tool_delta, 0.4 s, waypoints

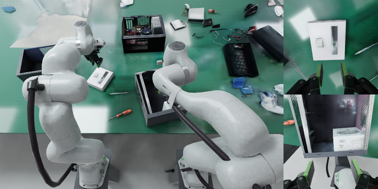R 129 854 495, -1 100 -2, 98 1 21, 79. L -334 959 770, 0 100 0, 90 0 -44, 41. Camera 1169, -1 88 48, 100 1 0

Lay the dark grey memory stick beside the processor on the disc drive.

R499499500500500501501 L500500500500500500501
